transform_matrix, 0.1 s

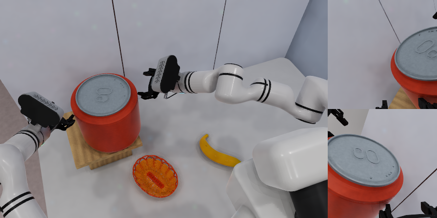R 560 90 294, 71 42 -57, 69 -57 45, 62. L 549 356 300, 75 -36 -56, -64 -62 -45, 61. Camera -48 276 998, 56 -23 -80, -39 -92 0
right matrix: 0.134 0.692 0.709 0.560 0.708 -0.567 0.420 0.090 0.693 0.446 -0.566 0.294; gripper: 0.062
left matrix: 0.186 -0.639 0.747 0.549 -0.696 -0.622 -0.359 0.356 0.694 -0.453 -0.560 0.300; gripper: 0.061

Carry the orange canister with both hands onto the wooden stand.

right matrix: 0.133 0.692 0.710 0.562 0.710 -0.566 0.419 0.092 0.692 0.448 -0.566 0.294
left matrix: 0.184 -0.642 0.744 0.549 -0.698 -0.618 -0.361 0.354 0.692 -0.453 -0.562 0.298; gripper: 0.062
